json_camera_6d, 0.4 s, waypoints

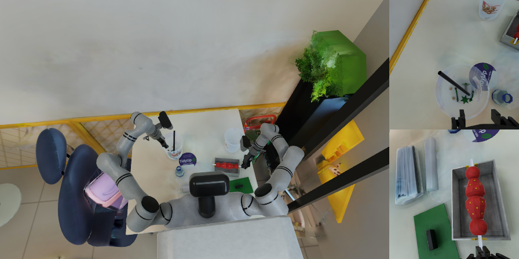R 301 228 1277, -30 71 63, 9 -64 76, 5. L -170 72 1166, 19 35 92, 45 80 -39, 51. Camera 1277, -2 -52 -85
{"right": {"position": [0.301, 0.228, 1.277], "rotation": [-0.949, -0.286, -0.130, 0.089, -0.642, 0.762], "gripper": 0.005}, "left": {"position": [-0.170, 0.072, 1.166], "rotation": [0.872, -0.490, 0.005, 0.452, 0.800, -0.394], "gripper": 0.051}}

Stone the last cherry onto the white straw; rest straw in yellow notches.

{"right": {"position": [0.301, 0.234, 1.287], "rotation": [-0.949, -0.287, -0.129, 0.090, -0.641, 0.763], "gripper": 0.000}, "left": {"position": [-0.170, 0.072, 1.166], "rotation": [0.871, -0.491, 0.005, 0.453, 0.800, -0.394], "gripper": 0.052}}
